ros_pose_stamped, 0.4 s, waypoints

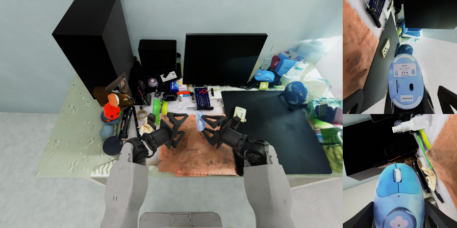R 467 -68 150, 64 74 -22, -34 2 -94, 59. L 461 10 149, 58 -78 -25, 28 -11 95, 89. Base. Head 0 59. Camera 159 59 724, 52 -1 -85, 0 -100 0
right_pose: {position: {x: 0.4669, y: -0.0683, z: 0.1504}, orientation: {x: -0.688, y: 0.367, z: -0.136, w: 0.610}}
right_gripper: {position: 0.0591}
left_pose: {position: {x: 0.4611, y: 0.0096, z: 0.1492}, orientation: {x: 0.730, y: 0.307, z: 0.144, w: 0.593}}
left_gripper: {position: 0.0892}
base: {forward: 0.0000, left: 0.0000, turn_left: 0.000}
head: {pan: 0.000, tilt: 1.022}

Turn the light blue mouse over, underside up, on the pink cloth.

right_pose: {position: {x: 0.4674, y: -0.0805, z: 0.1459}, orientation: {x: -0.695, y: 0.369, z: -0.142, w: 0.601}}
right_gripper: {position: 0.0529}
left_pose: {position: {x: 0.4640, y: -0.0012, z: 0.1500}, orientation: {x: 0.701, y: 0.340, z: 0.113, w: 0.616}}
base: {forward: -0.0003, left: -0.0007, turn_left: 0.000}
